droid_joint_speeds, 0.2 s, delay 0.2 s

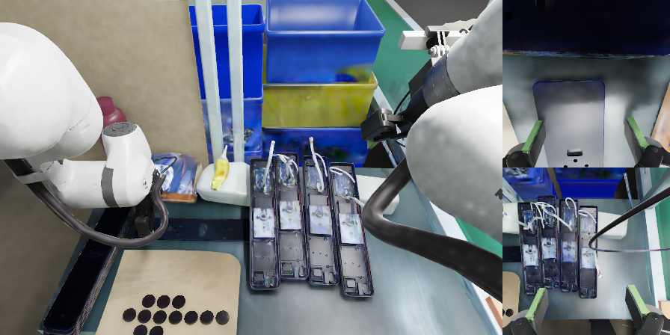R joints 5 -63 8 -159 2 126 12, 351 -239 413, 50 -1 -86, 0 -100 1, 86. L joints -12 21 7 -141 -8 162 -83, 477 276 6, 0 -1 -100, 100 -4 0, 86. Camera -51 4 757, 71 0 -71, 0 -100 0

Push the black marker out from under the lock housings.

[0.00, 0.00, 0.00, 0.00, 0.00, 0.00, 0.00, 0.00, 0.04, 0.03, 0.00, 0.01, -0.02, 0.02, 0.05, 0.00]
